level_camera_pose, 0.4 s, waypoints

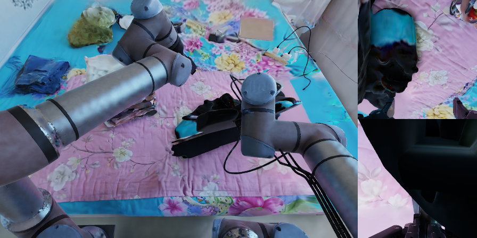R 301 577 421, 38 85 37, -30 -26 92, 9. L 34 511 610, 40 88 27, -63 5 78, 88. Camera 828, 1 82 57, 100 -1 0
R575644355538585537470474592009 L509628403540588527437505578088

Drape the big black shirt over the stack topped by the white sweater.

R576645351537584540470470591000 L538652419550584521458502591088
